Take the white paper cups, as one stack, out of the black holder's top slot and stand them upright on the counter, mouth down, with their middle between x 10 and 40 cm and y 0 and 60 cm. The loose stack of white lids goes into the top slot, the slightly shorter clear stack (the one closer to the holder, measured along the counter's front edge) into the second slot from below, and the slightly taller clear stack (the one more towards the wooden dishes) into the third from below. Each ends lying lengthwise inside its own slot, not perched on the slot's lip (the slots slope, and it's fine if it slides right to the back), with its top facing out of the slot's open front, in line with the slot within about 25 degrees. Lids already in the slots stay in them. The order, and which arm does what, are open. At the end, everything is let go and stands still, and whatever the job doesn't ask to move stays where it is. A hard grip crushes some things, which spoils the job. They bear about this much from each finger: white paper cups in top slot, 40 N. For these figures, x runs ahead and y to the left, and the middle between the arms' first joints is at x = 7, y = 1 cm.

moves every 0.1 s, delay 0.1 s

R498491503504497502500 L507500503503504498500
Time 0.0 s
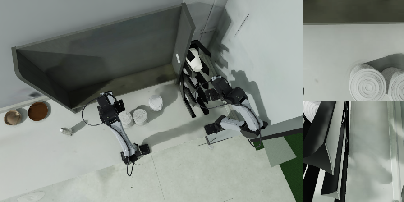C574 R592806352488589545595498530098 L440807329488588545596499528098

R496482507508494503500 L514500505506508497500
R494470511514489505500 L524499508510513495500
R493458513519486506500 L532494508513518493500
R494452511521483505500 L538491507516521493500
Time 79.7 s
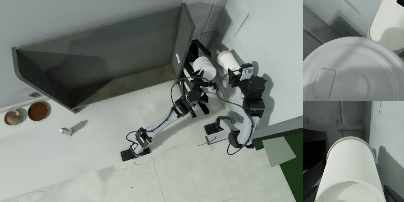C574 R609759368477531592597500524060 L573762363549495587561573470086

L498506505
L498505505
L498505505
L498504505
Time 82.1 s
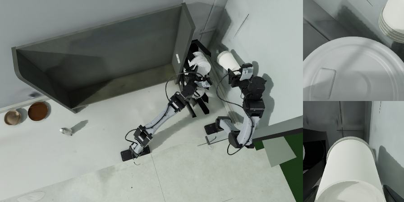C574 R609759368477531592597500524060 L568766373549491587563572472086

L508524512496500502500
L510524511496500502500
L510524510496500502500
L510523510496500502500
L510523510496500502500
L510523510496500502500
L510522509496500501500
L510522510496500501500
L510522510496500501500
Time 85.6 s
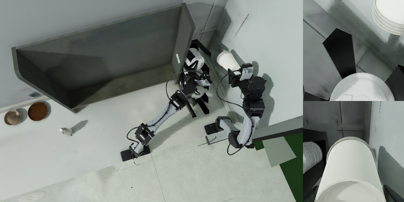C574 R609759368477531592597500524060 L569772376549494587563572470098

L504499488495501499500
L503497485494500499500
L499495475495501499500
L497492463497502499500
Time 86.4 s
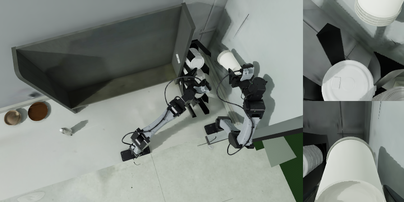C574 R608756367477527593597498525060 L566773365550501587562569464098

R492463483513497503500 L463495496495495498500
R491456480516496504500 L458500500493494498500
R495466484512498504500 L465496501495495497500
R491471484509496504500 L464494500495495496500
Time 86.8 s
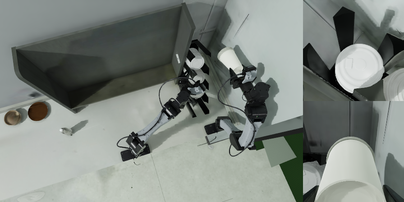C574 R605745362472513595596496529060 L557773364545505589565567463098

R486470484509493505500 L461496500494495496500
R484466484510491506500 L453499502493494496500
R483473489507490507500 L451498500493494495500
R479481494503488506500 L452498497492494494500
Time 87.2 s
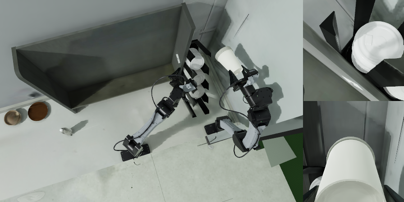C574 R600735356461501592592496539060 L544773366538511592569563464098

R476486497501487506500 L454498495492494494500
R473491500499486505500 L455500493492494494500
R472495501497487504500 L456502491492494493500
R471497501496487504500 L456503490492494493500
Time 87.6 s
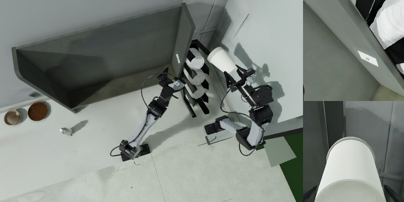C574 R591732354445499584584500555060 L528774367531518593575556465098

R470500502495487503500 L456504488492494493500
R470503502494488502500 L457504485492493493500
R468505501493487501500 L458505484492493493500
R466508500493487500500 L459506482492493492500
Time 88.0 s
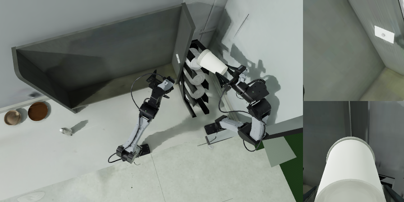C574 R580733354432503573574504568060 L513776365523526594581549467098

R465512498492487499500 L459507481492492491500
R464515497491487498500 L460508479492492491500
R464520496490488497500 L462509477492492491500
R463523496489488496500 L464510475492492491500
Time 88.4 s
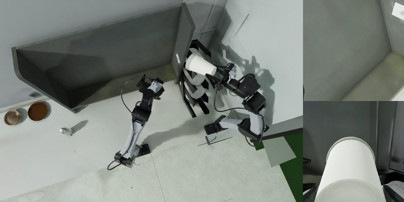C574 R568738355422511562563508577060 L498779360515533593587540472098

R462525495489488495500 L466511474492492491500
R473521498491492496500 L478507481495495493500
R474522495492492495500 L479508480495494493500
R472526492491492494500 L477512476493493492500
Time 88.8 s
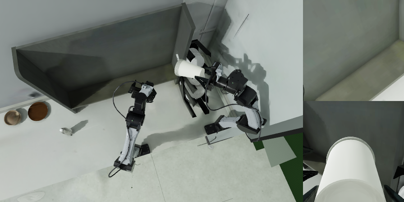C574 R557745355417520552555512583060 L487781354509539592593531478098

R465532491490490492500 L471515472492491491500
R472528496491493493500 L480508478495494493500
R474530496491494493500 L483509477495494492500
R474531492491494492500 L482513475494493492500
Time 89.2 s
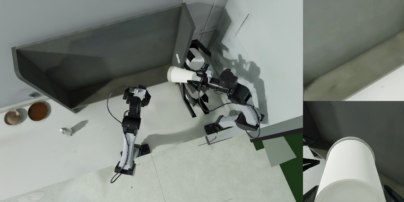C574 R547752352414529542548515587060 L479784347504544589596522485098

R470535489490493491500 L478516470493491491500
R476529494492495492500 L485510477495493493500
R477532494492496491500 L488510476496493492500
R477534491493495490500 L487514474494492492500
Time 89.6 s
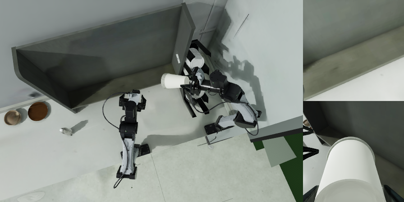C574 R539760349414539533542518589060 L472788340499550587599514493098

R474539488492494489500 L483516469493491491500
R480532493493497491500 L488510477496493493500
R481534493494497490500 L493509480497494493500
R481536490494497489500 L494512481496495493500
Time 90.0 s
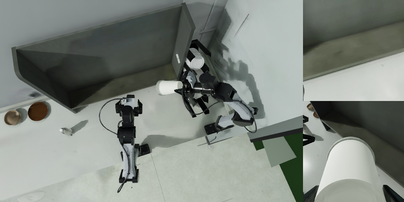C574 R532769345416548524538520590060 L467791332495554584600506502098

R478542487493496487500 L492514478495494493500
R483535492494498489500 L495510483496496495500
R485536492495498489500 L499507489498498497500
R486538490496498488500 L501505494
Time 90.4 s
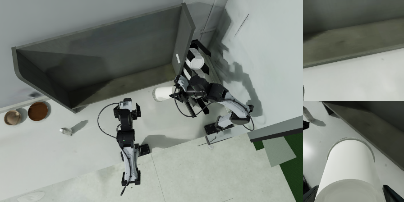C574 R526779341420558517535521591060 L464793327493557582600501509098

R484544486495497486500 L501505495
R487537491496499488500 L501505496
R489538491496499487500 L501505496
R491540489497499487500 L501505496
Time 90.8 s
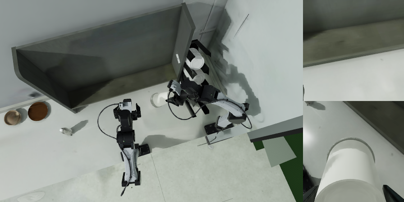C574 R521789337427567512534521592060 L465793326493557582600500509098

R489546486497498485500 L501505496
R492538490497499487500 L501504496
R494539491498499486500 L500504496
R496541490498499486500 L500503497
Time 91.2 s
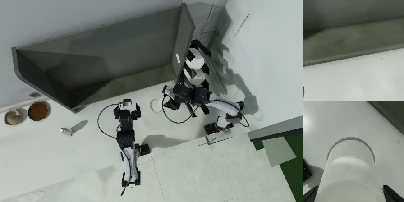C574 R518800333435576507533519593060 L465794326493557582600499509098

R495547486498499484500 L501503497
R497540490499500486500 L501503497
R499540491500500486500 L501503496
R502542491500500485500 L500503496
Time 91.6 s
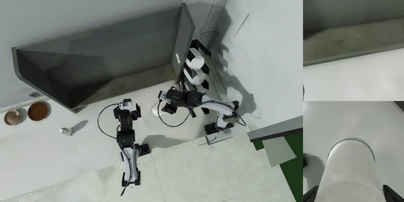C574 R517811329445584505532516593060 L465794326493557582600499509098

R503548488500499482500 L500503497
R502540491500499485500 L501503497
R504540492501499485500 L501503497
R507541492502499484500 L500503497
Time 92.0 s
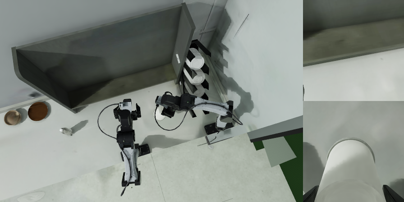C574 R516822325457590503532512594060 L465794326493557582600499509098

R509547490503499482500 L500503497
R510551491503499481500 L501503497
R511548493503500482500 L501503496
R510537496503500485500 L500503496
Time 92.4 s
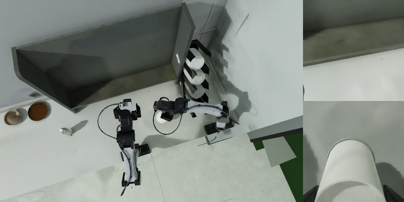C574 R518834322472596504530505595060 L465794326493557582600499509098

R508530497503500489500 L500503497
R507527498502500491500 L501503497
R506526499502501493500 L501503497
R504525499501501495500 L500503497
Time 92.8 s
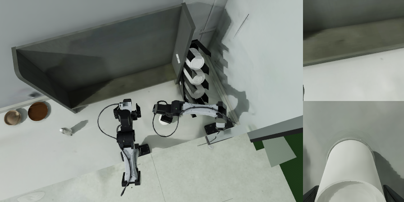C574 R520842321481598505530501595060 L465794326493557582600499509098

R503523500501501496500 L500503497
R503517500501501496500 L501503497
R503515500501501496500 L501503497
R503516500501501497500 L500503496
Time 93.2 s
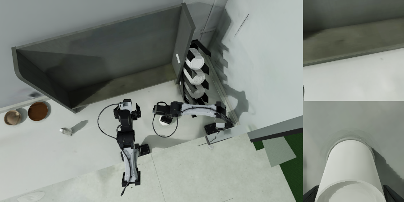C574 R520846321483598505530500595060 L465794326493557582600499509098

R503518500501501497500 L500503496
R504519499501501496500 L501503497
R503516500501501497500 L501503497
R503513500501500497500 L500503497
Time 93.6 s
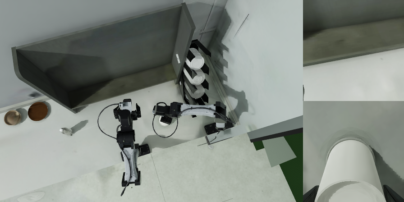C574 R520849321483598505530500595060 L465794326493557582600499509098

R504511500501500497500 L500503497
R503509500501500497500 L501503497
R503509500501500497500 L501503497
R503508500501500497500 L500503497
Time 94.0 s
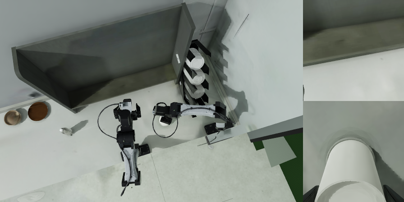C574 R520850321483598505530500595060 L465794326493557582600499509098

R503508500501500497500 L500503496
R503508500501500497500 L501503496
R503508500501500497500 L501503497
R503508500501500497500 L500503497
R503508500 L500503497
R502506499 L501503497
R502504500 L501503497
R502504500 L500503497
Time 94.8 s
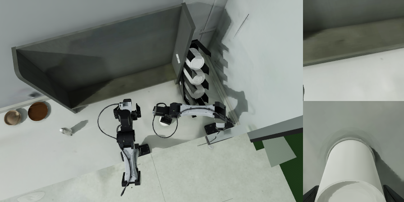C574 R521851320484598506530499595060 L465794326493557582600499509098

R502504500 L500503497
R502504500 L501503497
R502504500 L501503496
R502504500 L501503496
R502504500 L500503497
R502504500 L500503497
R502504500 L501503497
R502504500 L501503497
R501504500 L500503497
R502504500 L500503497
R501504500 L501503497
R502504500 L501503496
R501504500500501499536 L500503497
R501504500500501499536 L500503497
R500500500500500500519 L501503497
R498494500 L501503497
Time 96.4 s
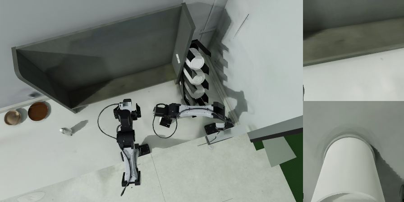C574 R522854320487599506530498595094 L465794326493557582600499509098

R497492500 L500503497
R497492500 L500503497
R497492500 L501503497
R497492500 L501503497
R497492500 L500503497
R497492500 L500503497
R497482500 L501503497
R497472500 L501503496
R497462501501500506500 L500503497
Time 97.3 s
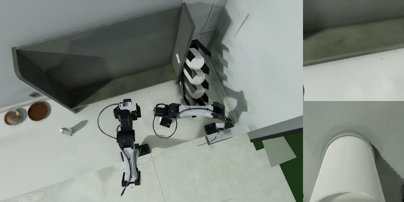C574 R522853320489599506530497595095 L465794326493557582600499509098

R497457502502500509500 L500503497
R505452504503500513500 L501503497
R510443506505500519500 L501503497
R513444507506500520500 L500503497
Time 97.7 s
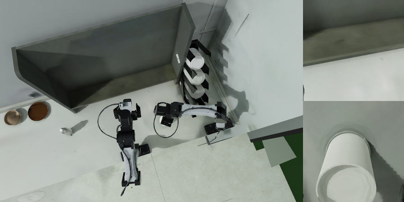C574 R523843321483598508531498595095 L465794326493557582600499509098

R516455508506499517500 L500503497
R511476506504499509500 L501503497
R506491504502499503500 L501503497
R502498503 L500503497
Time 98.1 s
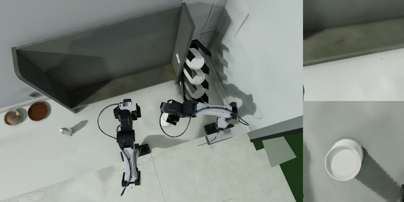C574 R527830322467594512531499595095 L465794326493557582600499509098

R502499503 L500503497
R502499502 L501503497
R502499503 L501503496
R502499503 L500503496
R502499503 L500503497
R502499503 L501503497
R502498503 L501503497
R502498503 L500503497
R501497503 L500503497
R501497503 L501503497
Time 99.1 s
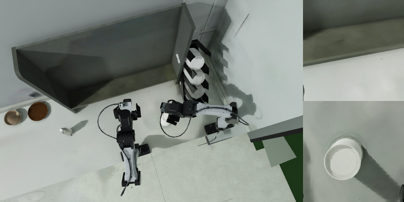C574 R527830322467594512530498595095 L465794326493557582600499509098

R501497503 L501503497
R501497503 L500503497
R501497503 L500503497
R501497503 L501503497
R501497503 L501503497
R501497503 L500503497
R501497502 L500503497
R501496502 L501503497
R501497501 L501503497
R500497501 L500503497
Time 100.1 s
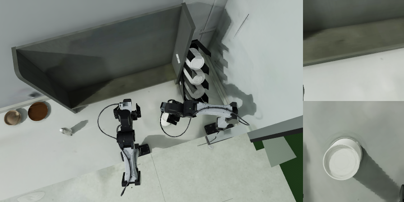C574 R527830322467594512530498595095 L465794326493557582600499509098

R500497501 L500503497
R500497501 L501503497
R500497501 L501503497
R500497501 L500503497
R500497500 L500503497
R500498500 L501503497
L501503497
L500503497
L500503497
L501503497
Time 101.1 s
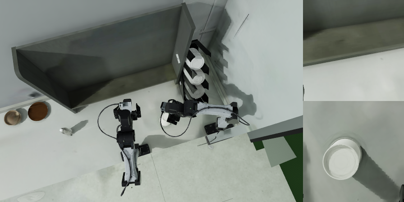C574 R527830322467594512530498595095 L465794326493557582600499509098

L500503497
L500503496
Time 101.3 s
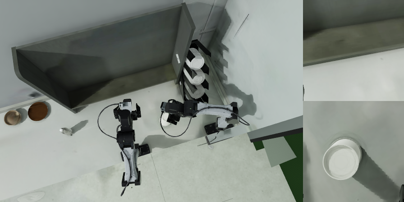C574 R527829322467593512530498595095 L465794326493557582600499509098

done
